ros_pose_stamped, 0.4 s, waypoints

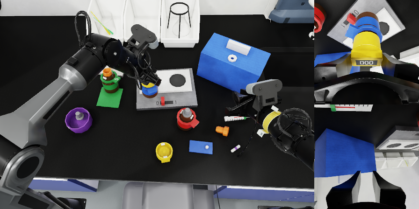R 340 -208 137, 82 31 -48, -30 95 9, 22. L 387 75 181, 39 -32 -86, 63 78 0, 52. Camera -9 4 697, 48 6 -87, 4 -100 -4
right_pose: {position: {x: 0.3397, y: -0.2081, z: 0.1372}, orientation: {x: -0.111, y: 0.853, z: 0.116, w: 0.497}}
right_gripper: {position: 0.0219}
left_pose: {position: {x: 0.3866, y: 0.0747, z: 0.1811}, orientation: {x: 0.322, y: 0.910, z: -0.088, w: 0.247}}
left_gripper: {position: 0.0518}

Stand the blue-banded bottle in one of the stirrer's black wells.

right_pose: {position: {x: 0.3398, y: -0.2083, z: 0.1374}, orientation: {x: -0.110, y: 0.853, z: 0.115, w: 0.497}}
right_gripper: {position: 0.0221}
left_pose: {position: {x: 0.4604, y: 0.0695, z: 0.1992}, orientation: {x: 0.245, y: 0.920, z: -0.068, w: 0.299}}
left_gripper: {position: 0.0111}
